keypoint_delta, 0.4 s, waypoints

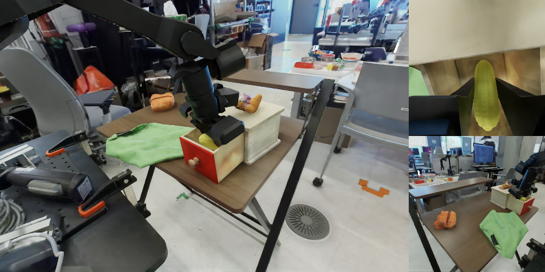R 6 275 426, 19 97 13, 54 1 -84, 27. Camera 341, -4 52 85, 100 8 0

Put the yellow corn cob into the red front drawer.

R502512503505500491495500505
